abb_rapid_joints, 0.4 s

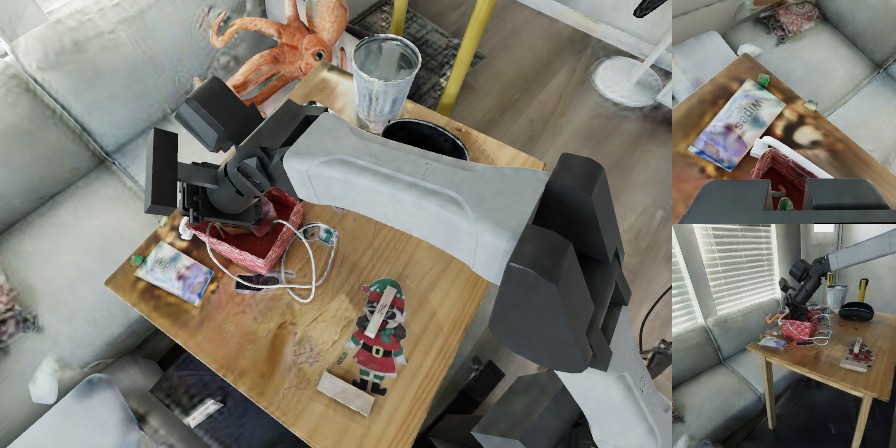R joints 15 138 121 -39 -21 -38, 546 186 56, 42 48 -77, 84 -53 12, 1. Camera 255 230 545, 34 -30 -89, -65 -76 1
MoveAbsJ [15.4,137.5,121.5,-39.5,-20.6,-38.1], vmax, fine, tool0;
g_MoveTo 1.2;

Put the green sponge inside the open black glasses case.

MoveAbsJ [15.6,135.9,119.4,-38.8,-20.5,-38.0], vmax, fine, tool0;
g_MoveTo 0.0;
